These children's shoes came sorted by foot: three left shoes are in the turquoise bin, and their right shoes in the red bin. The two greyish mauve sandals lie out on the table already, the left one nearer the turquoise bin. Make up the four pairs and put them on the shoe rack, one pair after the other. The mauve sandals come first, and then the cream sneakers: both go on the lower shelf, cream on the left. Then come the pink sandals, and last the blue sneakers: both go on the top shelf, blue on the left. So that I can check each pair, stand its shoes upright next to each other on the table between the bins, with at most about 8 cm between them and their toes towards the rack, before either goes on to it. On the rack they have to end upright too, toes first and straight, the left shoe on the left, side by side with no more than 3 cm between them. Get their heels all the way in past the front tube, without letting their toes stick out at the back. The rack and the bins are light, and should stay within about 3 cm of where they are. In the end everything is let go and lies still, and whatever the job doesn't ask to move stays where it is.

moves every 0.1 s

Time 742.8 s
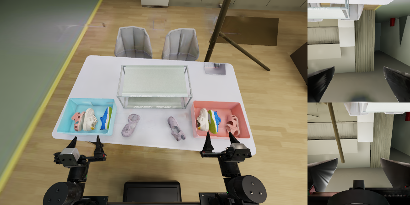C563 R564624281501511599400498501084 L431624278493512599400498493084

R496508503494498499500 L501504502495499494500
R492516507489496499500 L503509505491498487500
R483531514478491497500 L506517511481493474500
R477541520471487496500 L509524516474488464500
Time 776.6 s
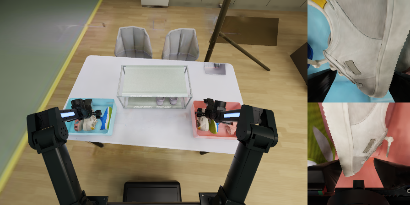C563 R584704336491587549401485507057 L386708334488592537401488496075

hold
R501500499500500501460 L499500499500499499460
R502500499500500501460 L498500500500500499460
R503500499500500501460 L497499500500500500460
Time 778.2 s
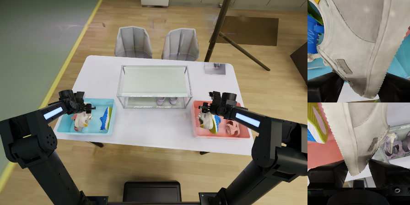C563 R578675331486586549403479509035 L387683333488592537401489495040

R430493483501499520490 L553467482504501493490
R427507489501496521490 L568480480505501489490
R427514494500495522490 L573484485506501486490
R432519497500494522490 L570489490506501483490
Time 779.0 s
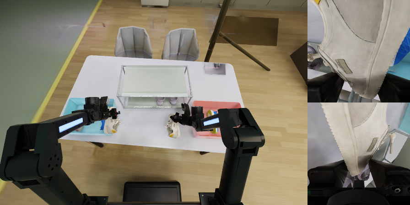C563 R528692321437567539427432500035 L436677323522588541403525500040

R463511498502493520490 L574522496496507475490
R482500503503497512490 L570523498495507476490
R491495502503498506490 L567520501496508477490
R496493502502498503490 L569519506497508477490
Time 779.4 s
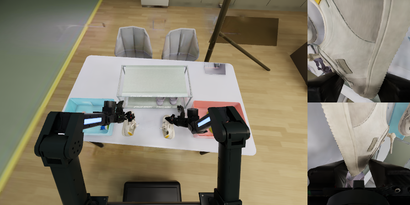C563 R520696321425556536439421496035 L466690321553580530416554505040

R498494501502498502490 L572520507496508476490
R498495500501499502490 L568519508496507478490
R498495499 L561517508497507481490
R498496500 L539517507498504487490
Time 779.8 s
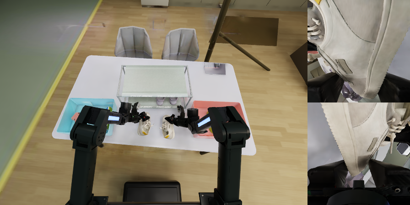C563 R519696320425555536440420496035 L489700323572567521431572508040

R499496501 L521518504499503492490
R500497502 L507515502500501495490
R500498501 L504511502501501497490
L503504502501501497490
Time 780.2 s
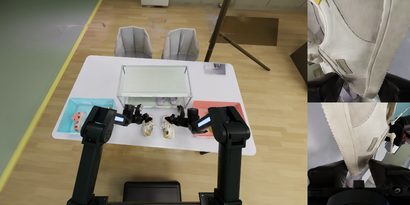C563 R519695320424554536440420495035 L492707324574564519434575507040

L503500502501501497490
L502499501
hold
hold
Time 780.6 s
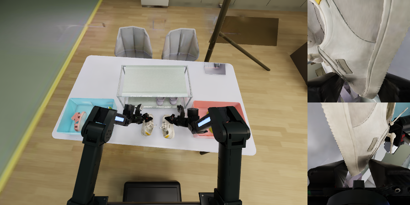C563 R519695321424554536440420495035 L492707324575563519435576508040

hold
L502498500501501500540
L502497500501501500540
L504496500500501501538
L505494500499501501518
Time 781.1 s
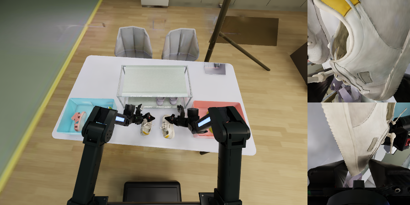C563 R519695320424554536440420495035 L493707324575563519435576508079

L499494500
L494495501
L483495502
L473496502
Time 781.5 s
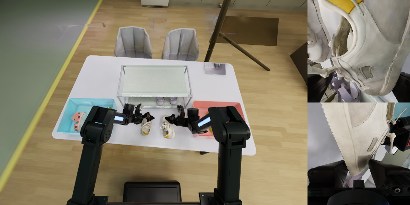C563 R519695321424554536440420495035 L492707324575564518434575508083

R499500501 L469493502501500502500
L472489501501500504500
R488500508500501501490 L481477497506501512500
R476501514500503501490 L486468493510500521500
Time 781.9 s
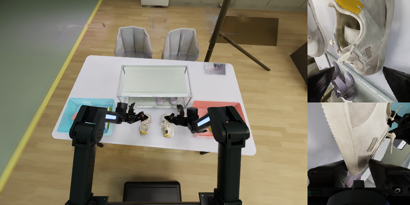C563 R517694323424553537441419495035 L480701324568570522427568509083

R471508516499504500490 L491474480517499527500
R474516514498504500490 L495486467522499529500
R487523509498504499490 L493501455526498527500
R496526504499503499490 L493504454530497524500
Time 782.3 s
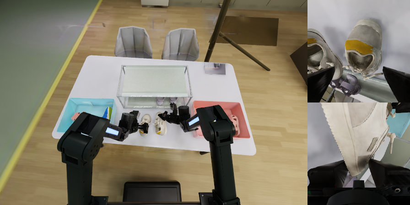C563 R508699327424553538442419497035 L479698307542581541409535523083

R501522502 L492503462531497519500
R501516501 L494501470530498514500
R501509502 L494502474527498510500
R501506501 L494502474525498508500
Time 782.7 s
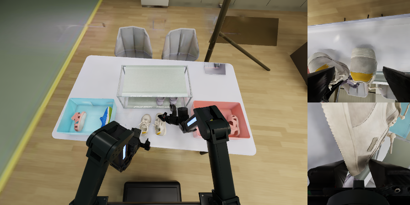C563 R508703327424553539442419498035 L478703291528571565405509531083

R502505500 L495497484519498504500
R502505500 L496494493513498502500
R502505500 L496492501508498501500
R501505500 L496496500504499501500
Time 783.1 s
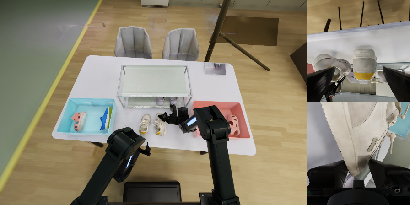C563 R508703327424553539442418498035 L478702288527561574405502532083

R501505500 L496497501
R502504500 L496498500
R501503500 L496497500
R501503500 L496498500
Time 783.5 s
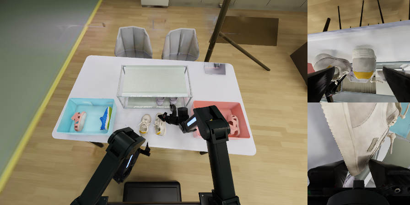C563 R508704327424552539443418498035 L478702288526561575405502532083

R501503500 L497498501
R501503500 L499498501
R501502500 L499498501
R501502500
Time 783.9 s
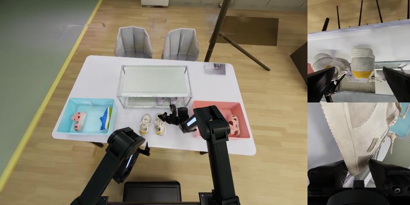C563 R508704327424552539443418498035 L477702288525561575405501531083

R502502500
R501502500
R501502500
R502502500
R501502500499500500540
R501501500499500500540
R505499498499500502540
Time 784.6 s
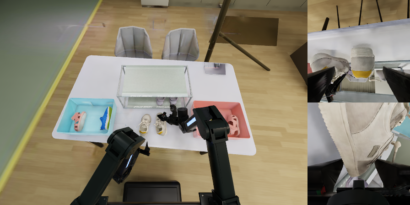C563 R509706327427555540439420499068 L477701288525561575405501531083

R506493498500499505523
R516491498500499504508
R525493498
R525484497501499495500
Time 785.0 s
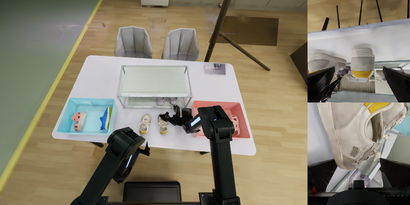C563 R516705326427556540439421500082 L477701288525561575405501531083

R521473497503499489500
R508467487509500482500
R502470476513501478500
R498484455518503474500
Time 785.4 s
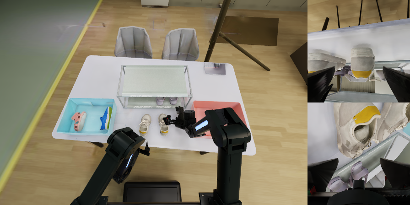C563 R521697317445569547420441494082 L477701288525561575405501531083

R500491446524506473500
R504499444526506473500
R507499450526506474500
R508498468520504481500
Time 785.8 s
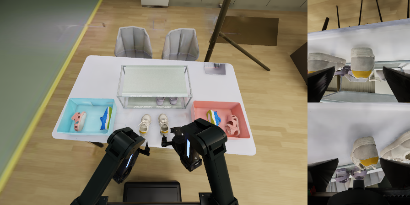C563 R524700295473571565404475487082 L477701288525561575405501531083

R506496483515503488500
R501494498509502497500
R498494500504501501500
R495494503502500504500
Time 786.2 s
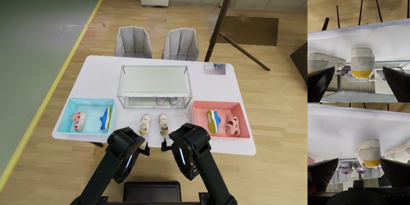C563 R526700291484565575401490487082 L477701288525561575405501531083

R495496502501499504500
R494497501501499504500
R494497500500499504500
R495498500500499504500
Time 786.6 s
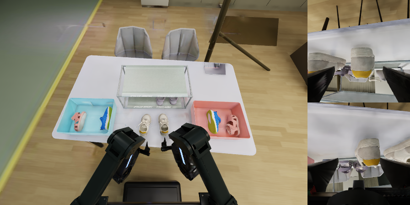C563 R526700291483564575401490487082 L477701288525561575405501531083

R497498500
R498498501
hold
hold
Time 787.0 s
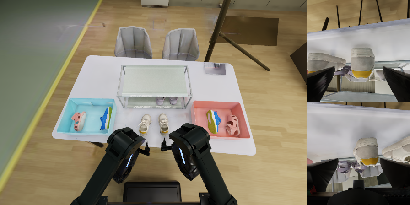C563 R525700291481564575402487486082 L477701288525561575405501531083

hold
L500500504498498500500
L500500508496495501500
L500505517497493501500
L498511522498492501500
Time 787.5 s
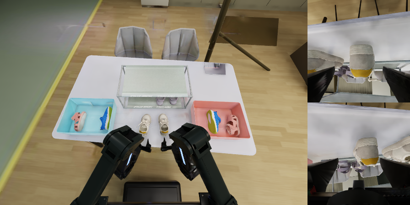C563 R525699291481564575402487486082 L478701293522562575404502527083

L499516525502494500500
L500520525505496500500
L501520520506498500500
L502515519506499500500
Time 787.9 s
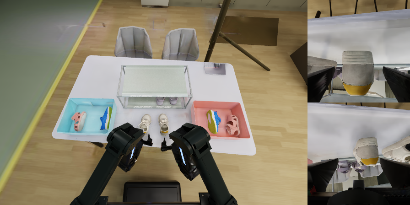C563 R525699291481563575402487486082 L479708302520557580403502523083

L501510514505499500500
L500508509503499500500
L499505503
L499503501
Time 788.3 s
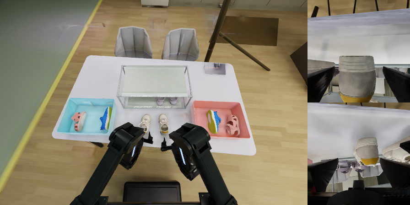C563 R525699291481563575402487486082 L480710306520554582403502522083

L499502500
L499502500
L498502499
L498503499
L498502499
hold
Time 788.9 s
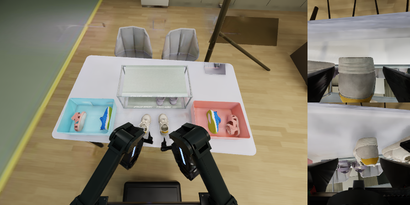C563 R525699291481563575402487486082 L479710305519554582402501522083

hold
hold
hold
R494501497502497496500 L500500500500500500460
R489502493504494492500 L500500500500500500460
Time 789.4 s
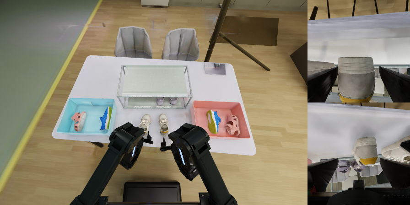C563 R523699290480563575402488484082 L479710305519554582402501522065

R487503491504492490500 L500500500500500500460
R490503492504492490500 L500501499500500500460
R495502496503496493500 L500500500500500500460
R500502498502498496500 L500500500500500500460
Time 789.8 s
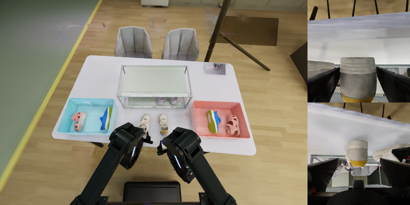C563 R519700288479561576403498476082 L479710305519554582402501522059

R502501500 L500495501
R502501499 L500489503
R502501499 L499483518500496500490
R502501499 L500479534501493499490
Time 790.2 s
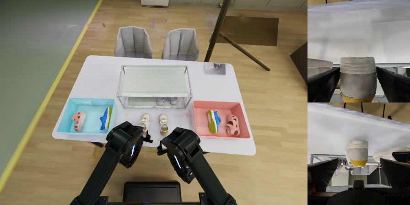C563 R520700288480561577403499475082 L479708309517556581402500520059

L499482550502490499490
L497489556501488499490
L494495559500487499490
L492495561500488499490
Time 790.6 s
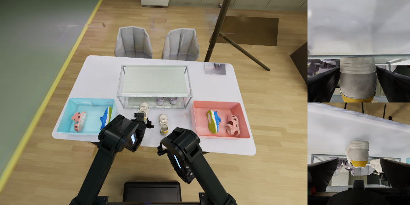C563 R520700288480561577403499475082 L478704330505554584400501506059

L487496560500492500490
L481499556500495500490
L479504551
L480503551
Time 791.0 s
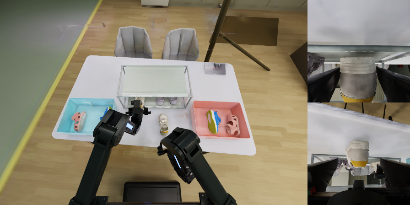C563 R520700288480561577403499475082 L470704351499554584400501498059

L486502545
L490504538
L497508524
L502509514
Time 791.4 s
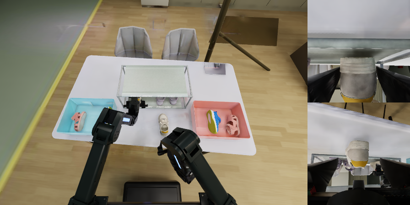C563 R520700288480561577403499475082 L465706363499555584400501498059

L504506508
L504502507
L503498506
L503496505
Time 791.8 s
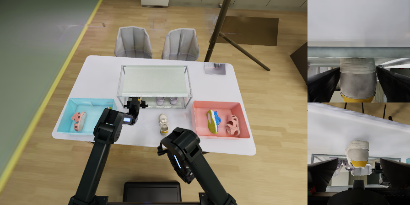C563 R520700288480561577403499475083 L466709364499556583400500499059

L503496505
L503496505
L503496504
L502497503
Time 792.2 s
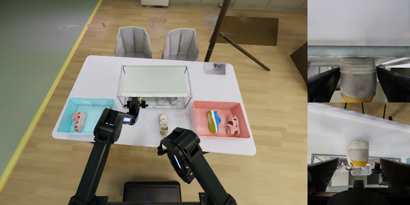C563 R520700288480561577403499475083 L466709364500555583400501499059

L501497503
L501497502
L500498501
hold
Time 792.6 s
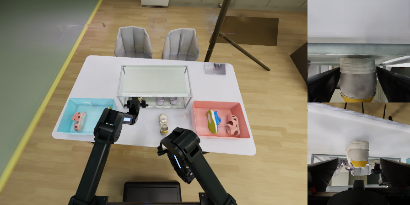C563 R520700288480561577403499475083 L466709365500555584400501500059

hold
hold
R497503505501502500500 L500500500500500500525
R495506510502503501500 L500500500500500500525
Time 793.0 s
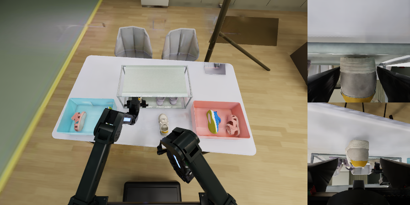C563 R519701289481560578403500476083 L466708365500554584400502499070

R493512519504505501500 L500500495499500500521
R492516526505507501500 L500501488498500501505
R495516527505509501500 L500499477
R499515524504510500500 L501496470
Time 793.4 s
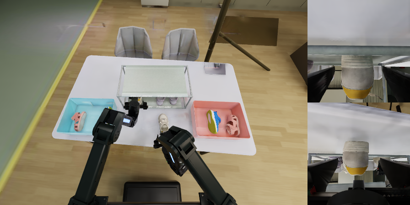C563 R515706299486553584401499484083 L466708360500555584400501500083

R501514521504510500500 L500492461
R502513519503509500500 L501490454
R503510512502506500500 L500490463
R504506506500504500500 L500492474
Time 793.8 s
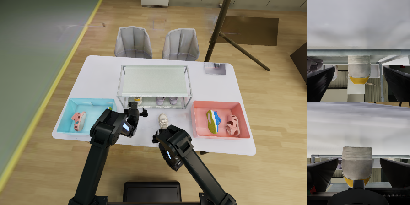C563 R515709305494549587400500493083 L466705345501555584400500501083

R503504501 L499495487
R502502501 L499498494
R501502500 L499500498
R502502500 L499501498
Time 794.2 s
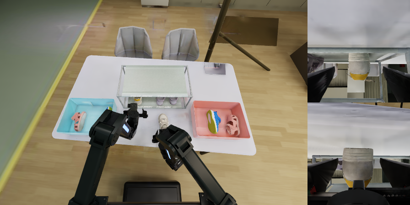C563 R515710305495550587400500494083 L466704343501554584400501500083

L499501498
L499501498
L500501498
L500502498
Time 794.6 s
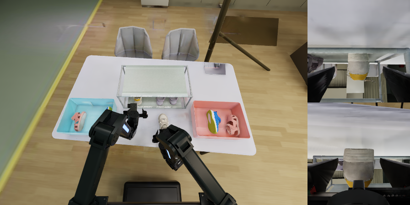C563 R516710305495550587400500495083 L466704343500554584400501500083

hold
hold
hold
R499500500500500500460 L491496495497498499500
R499500500500500500460 L482492491494495498500
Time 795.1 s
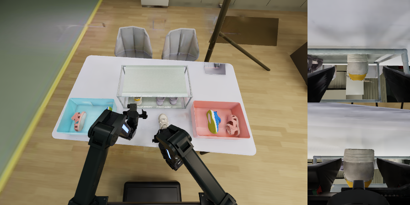C563 R516710306495550586400500495064 L464703341499557582400501498083

R500500499500500500460 L465482482488485493500
R499500500500499500460 L453475473483478489500
R499500500500499500460 L453471472482466482500
R499499500500499500460 L458472474483458477500
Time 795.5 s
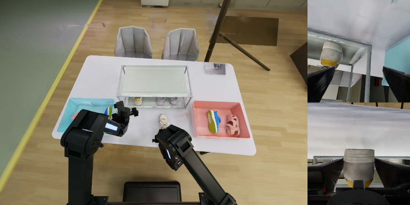C563 R516710305495550586400500495059 L449692334486572568407514466083

R498492502 L465475479486449475500
R496485505 L466476484488442475500
R485481520501501500490 L459480487492439480500
R474480533502502501490 L452485484492440485500
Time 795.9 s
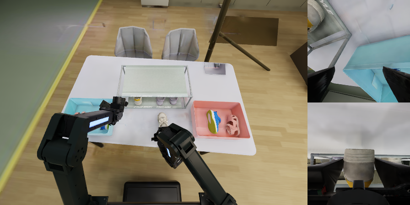C563 R513706309495551586400500494059 L436682330470585543458529414083

R464485543502503501490 L440494480491440490500
R461492546501504500490 L433498479490440492500
R460495548500504500490 L429504476489440493500
R461495548500504500490 L431504476490440494500
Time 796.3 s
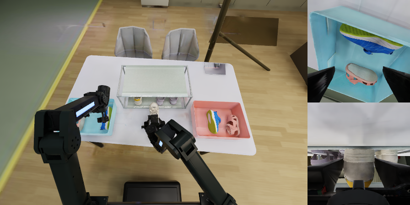C563 R497703327497550587400499497059 L411679326460591508532522408083

R469499548499504499490 L438503478493440494500
R475500549499503498490 L444502480495440494500
R488501555 L444503478498438498500
R498501560 L442505474500436501500
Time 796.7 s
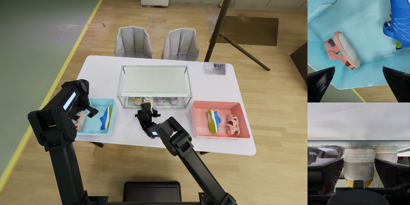C563 R488703347500550586400499500059 L387679323469593481588521457083

R502503554 L450509472500445502500
R502504546 L458510473500454503500
R498507529 L479508480498472501500
R497509518 L495506486497485499500
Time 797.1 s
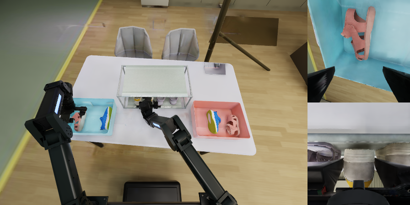C563 R489707362501551586400500501059 L372682317476593471596526506083

R498506510 L505503491497495498500
R498502507 L506503493497498498500
R499497507 L505502494497500498500
R499497505 L504500496497500498500
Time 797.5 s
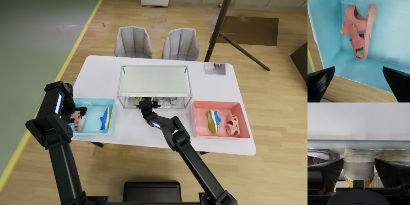C563 R488709363500552585400501500059 L372683316478593470596526509083

R500496504 L503500496497500498500
R500496504 L504502494497500498500
R500496503 L504504494497500498500
R500497503 L502501498
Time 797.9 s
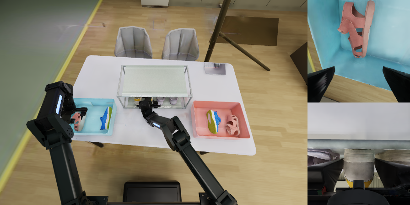C563 R489709364501552586400501500059 L373683315479592468596525509083

R499497502
R499497502
R499497502 L501502499
R499498501
